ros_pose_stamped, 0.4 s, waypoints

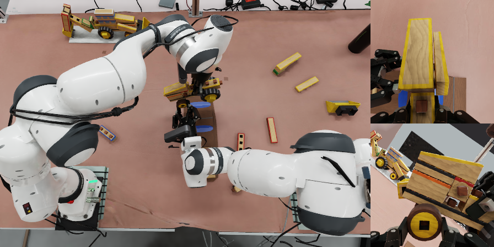R 334 61 161, 99 16 -4, 16 -79 59, 51. L 374 15 220, -9 22 -97, 99 11 -7, 32. Camera -49 27 1057, 31 3 -95, 0 -100 -3
right_pose: {position: {x: 0.3337, y: 0.0611, z: 0.1610}, orientation: {x: 0.666, y: 0.279, z: 0.673, w: 0.158}}
right_gripper: {position: 0.0514}
left_pose: {position: {x: 0.3737, y: 0.0151, z: 0.2202}, orientation: {x: -0.667, y: -0.736, z: -0.050, w: 0.108}}
left_gripper: {position: 0.0324}

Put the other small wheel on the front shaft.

right_pose: {position: {x: 0.3341, y: 0.0609, z: 0.1612}, orientation: {x: 0.666, y: 0.278, z: 0.673, w: 0.158}}
right_gripper: {position: 0.0647}
left_pose: {position: {x: 0.3740, y: 0.0149, z: 0.2204}, orientation: {x: -0.668, y: -0.735, z: -0.051, w: 0.109}}
left_gripper: {position: 0.0000}
